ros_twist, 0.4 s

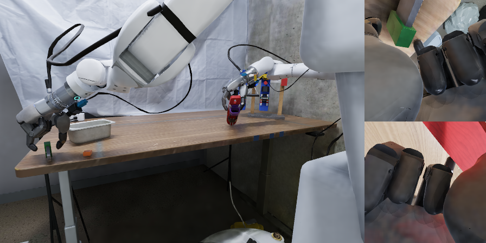R 406 -63 109, -17 5 -98, -55 -83 5, 49, tips -75 -136 221, -74 -198 222, -31 -144 124, -10 -148 122, 4 -150 111. L 368 667 31, -1 4 -100, 0 100 4, 47, tips -56 134 228, -55 192 229, -23 143 133, -3 147 129, 11 154 117. Camera -321 512 228, 90 -39 -20, -40 -92 0

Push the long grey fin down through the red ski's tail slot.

right_twist: {linear: {x: 0.000, y: 0.000, z: 0.000}, angular: {x: 0.00, y: 0.00, z: 0.00}}
right_gripper: {position: 0.004}
right_thumb: {thumb_x: 0.000, thumb_y: 0.000, thumb_z: 0.000}
right_index: {index_x: 0.000, index_y: 0.000, index_z: 0.000}
right_middle: {middle_x: 0.000, middle_y: 0.000, middle_z: 0.000}
right_ring: {ring_x: 0.000, ring_y: 0.000, ring_z: 0.000}
right_little: {little_x: 0.000, little_y: 0.000, little_z: 0.000}
left_twist: {linear: {x: 0.000, y: 0.002, z: -0.015}, angular: {x: 0.00, y: 0.00, z: 0.00}}
left_gripper: {position: 0.047}
left_thumb: {thumb_x: 0.000, thumb_y: 0.000, thumb_z: 0.000}
left_index: {index_x: 0.000, index_y: 0.000, index_z: 0.000}
left_middle: {middle_x: 0.000, middle_y: 0.000, middle_z: 0.000}
left_ring: {ring_x: 0.000, ring_y: 0.000, ring_z: 0.000}
left_little: {little_x: 0.000, little_y: 0.000, little_z: 0.000}
